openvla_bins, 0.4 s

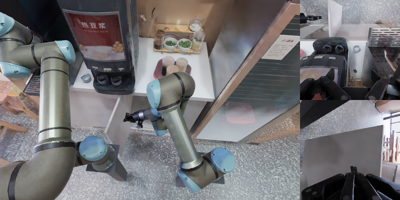R -183 147 1216, -77 25 59, -63 -48 -62, 0. L -448 -215 812, 5 5 100, -99 -10 5, 88. Camera 1799, 2 -52 -85

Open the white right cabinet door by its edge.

161 110 138 122 176 199 1 128 128 128 128 128 128 255
